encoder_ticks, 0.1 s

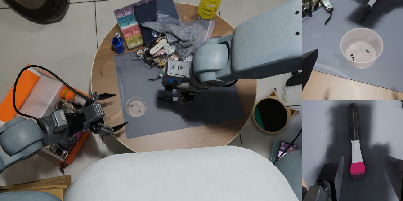R joints -113 -71 55 126 100 -23 0, 305 -92 70, 3 15 -99, 98 -18 1, 45. L joints 99 1 -18 -131 -43 -2 12, 264 95 89, 29 -77 -56, -94 -35 -1, 94. Camera 103 15 915, 21 -2 -98, -8 -100 0
760,1239,2676,3483,3190,1783,2043,45,3179,2059,1845,559,1556,2022,2188,94

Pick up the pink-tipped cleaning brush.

775,1265,2659,3493,3169,1798,2033,45,3172,2162,1886,546,1508,1953,2138,94
